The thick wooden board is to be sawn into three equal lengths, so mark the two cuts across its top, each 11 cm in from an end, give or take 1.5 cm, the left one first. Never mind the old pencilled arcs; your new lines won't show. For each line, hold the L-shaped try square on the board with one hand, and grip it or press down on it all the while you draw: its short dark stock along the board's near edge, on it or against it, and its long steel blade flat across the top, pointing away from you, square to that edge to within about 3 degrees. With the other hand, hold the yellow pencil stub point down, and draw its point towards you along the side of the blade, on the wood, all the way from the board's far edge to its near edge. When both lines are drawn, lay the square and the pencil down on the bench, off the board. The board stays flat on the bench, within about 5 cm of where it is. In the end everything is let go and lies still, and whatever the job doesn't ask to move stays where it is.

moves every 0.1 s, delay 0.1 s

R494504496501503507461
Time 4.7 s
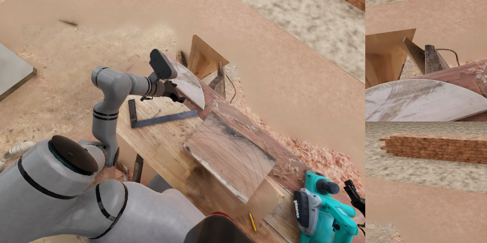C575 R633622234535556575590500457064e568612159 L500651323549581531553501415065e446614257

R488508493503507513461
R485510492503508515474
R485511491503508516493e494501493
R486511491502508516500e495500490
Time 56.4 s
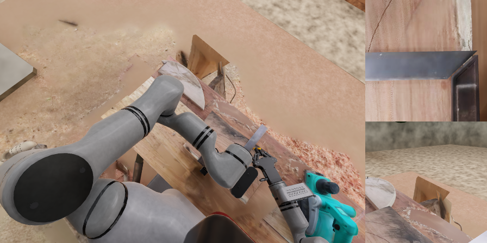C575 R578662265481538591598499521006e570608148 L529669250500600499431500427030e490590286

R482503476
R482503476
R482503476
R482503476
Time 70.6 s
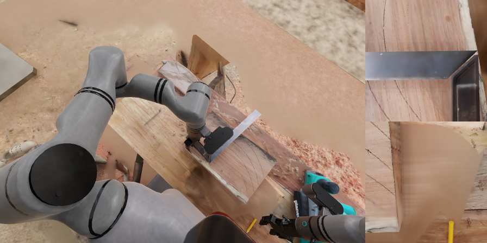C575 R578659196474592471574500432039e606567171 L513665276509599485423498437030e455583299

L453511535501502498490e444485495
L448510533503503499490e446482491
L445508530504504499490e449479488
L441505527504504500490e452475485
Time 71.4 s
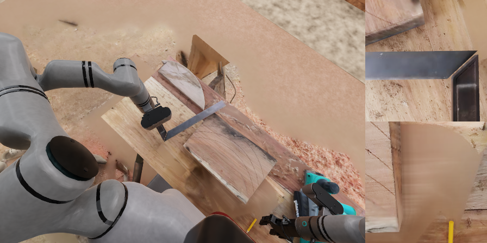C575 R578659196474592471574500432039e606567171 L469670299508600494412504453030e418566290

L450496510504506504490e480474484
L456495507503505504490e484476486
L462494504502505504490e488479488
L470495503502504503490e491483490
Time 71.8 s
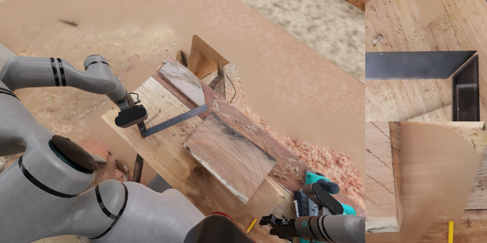C575 R578659196474592471574500432039e606567171 L451668302502600498408501462030e410556285

L478496502502503502490e494487492
L487497501e497492496
L495499500e499497499
hold
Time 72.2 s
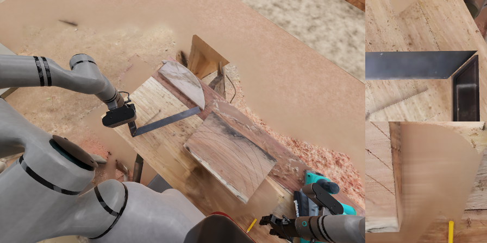C575 R578659196474592471574500432039e606567171 L445667303500600500406500465030e408552282

hold
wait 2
L500511501e502510502
L500532501e504526504
L502537499e505531504
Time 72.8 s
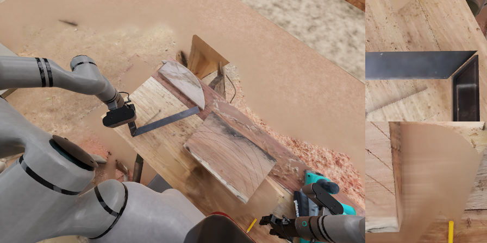C575 R578659196474592471574500432039e606567171 L444672303499600501407500464030e409555283

L505520497e504518502
L505505499
hold
hold
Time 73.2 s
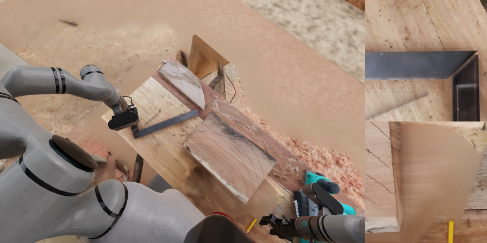C575 R578659196474592471574500432039e606567171 L445677303500600500407500464030e410560283

hold
L500501499
L500502500
L500502500
L500502500
L500502500
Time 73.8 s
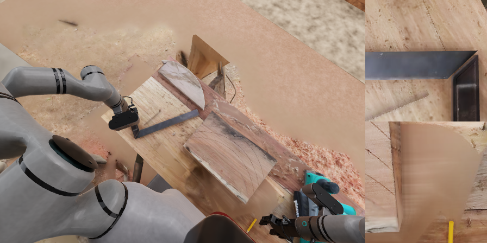C575 R578659196474592471574500432039e606567171 L445678303500600500407500464030e410561283

L500503500
L500503500
L501502500
L501502500
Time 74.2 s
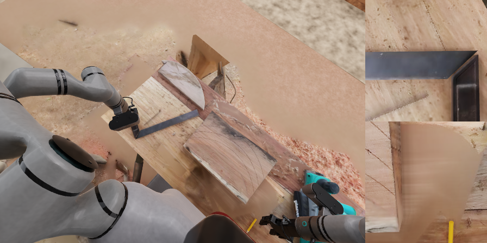C575 R578659196474592471574500432039e606567171 L445679303500600500407500464030e410562283

L500503500
L500500500
hold
L500499500
L500498500
hold
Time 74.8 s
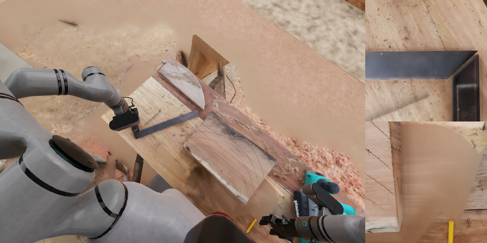C575 R578659196474592471574500432039e606567171 L445679302500600500406500465030e410562283

hold
hold
L500499500500500500520
L500499500500500500520
L500499500500500500517
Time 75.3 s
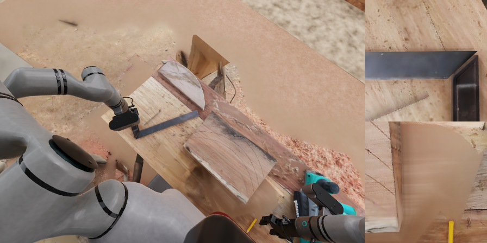C575 R578659196474592471574500432039e606567171 L445678302500600500406500465045e410561283

L499499500500500500505
L499485500
L499471501
L497460502
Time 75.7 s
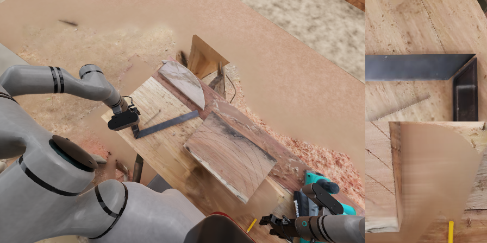C575 R578659196474592471574500432039e606567171 L446672302502600500406501465049e409556283

L496454501
L495472501
L494492501
L498500499
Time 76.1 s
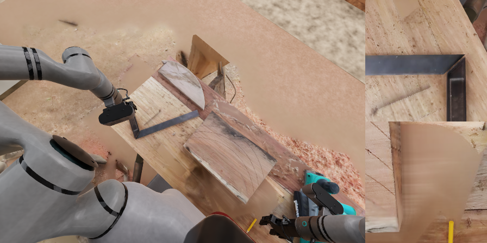C575 R578659196474592471574500432039e606567171 L445661303501600500407501464049e409545283

hold
hold
hold
hold
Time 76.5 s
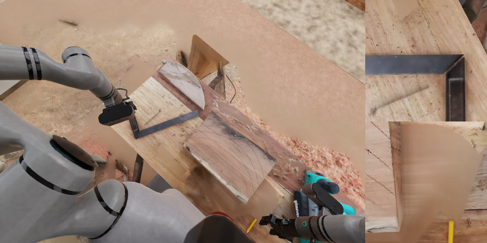C575 R578659196474592471574500432039e606567171 L445661303501600500407501465049e409545283

hold
hold
hold
hold
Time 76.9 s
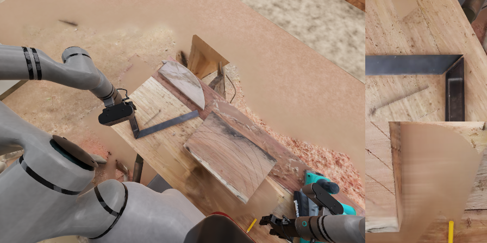C575 R578659196474592471574500432039e606567171 L445661303501600500406501465049e409545283

hold
hold
hold
hold
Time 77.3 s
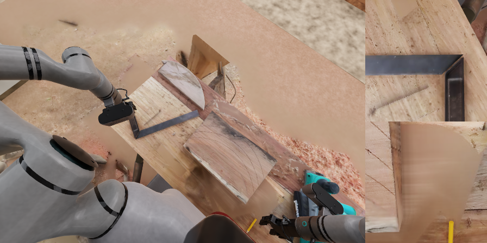C575 R578659196474592471574500432039e606567171 L445661303501600500406500465049e409545283

done
